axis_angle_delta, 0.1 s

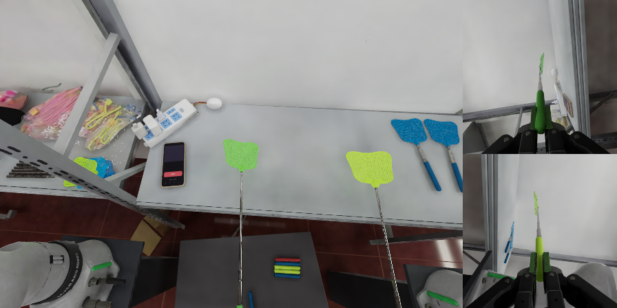R -105 -253 138, 100 -3 2, -1 20 98, 12. L -100 59 124, 100 -7 -3, -2 12 -99, 11. Camera 62 65 659, 43 6 -90, 8 -100 -3

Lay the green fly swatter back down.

right position: 4.6 0.5 -2.4; rotation: 0.92 0.16 0.37 4.3; gripper: 0.0
left position: 3.9 -0.6 -1.1; rotation: -0.88 -0.26 -0.39 4.9; gripper: 0.0
